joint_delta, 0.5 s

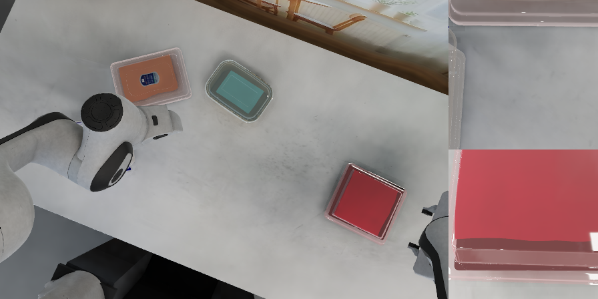R joints -46 28 18 -115 6 135 -79, 518 -484 116, 1 25 -97, 100 -1 0, 77. L joints 25 11 -25 -145 6 154 3, 458 211 112, -2 -3 -100, 61 -79 2, 34. Camera 438 -14 973, 8 4 -100, 40 -92 0

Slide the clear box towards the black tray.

R500500500500500500500501 L527465515460514516562503
